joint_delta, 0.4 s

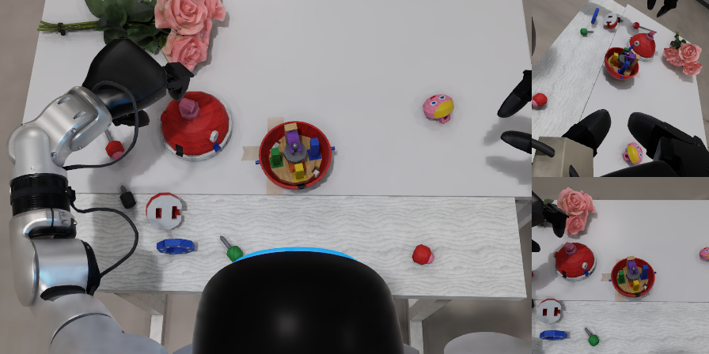R joints -42 -87 57 21 45 -38 1, 298 -242 199, 11 83 -54, 89 16 42, 15, tips -8 66 125, -12 89 122, -48 36 55. L joints -50 42 -4 40 63 -53 -2, 373 180 138, 9 -15 -98, 55 -81 18, 39, tips 20 60 125, 20 107 130, 51 47 52. Camera -1 2 845, 35 5 -93, -1 -100 -6

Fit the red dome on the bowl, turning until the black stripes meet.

R505491493505505495498507t500501500i500499500 L466475445551600512607506t500501500i500499500
